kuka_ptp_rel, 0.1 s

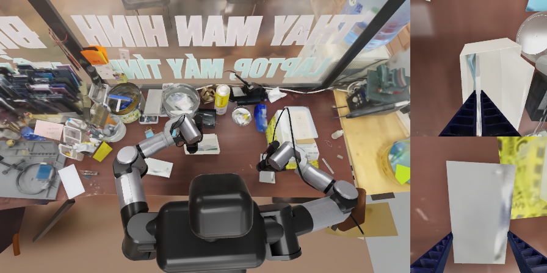R joints -22 -74 39 -113 -66 74 -42, 246 -339 24, 0 0 -100, -11 -99 0, 79. L joints -73 34 -62 -83 71 86 -63, 393 50 90, 1 0 -100, 100 -2 1, 8. Camera 58 11 1262, 31 -2 -95, -6 -100 0

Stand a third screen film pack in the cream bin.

R: PTP_REL {A1 -0.31, A2 -0.36, A3 -0.65, A4 -0.71, A5 -1.46, A6 0.34, A7 -0.15}
R: GRIP(38.5)
L: PTP_REL {A1 0.58, A2 0.68, A3 -0.21, A4 -2.13, A5 -1.24, A6 -0.44, A7 -1.50}
L: GRIP(0.0)
